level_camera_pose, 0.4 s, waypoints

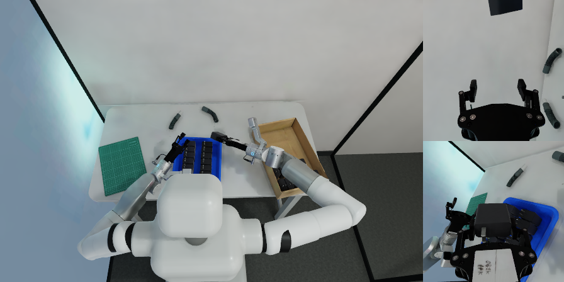R 55 987 630, -80 27 54, 55 68 48, 56. L -123 1007 640, 57 -22 79, 18 97 14, 69. Camera 1218, 0 85 53, 100 0 0
R514747407420527554555568548056 L469752410557478579518597514069

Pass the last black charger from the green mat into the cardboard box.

R543757407421550536559542569042 L461763404570515570479598499070
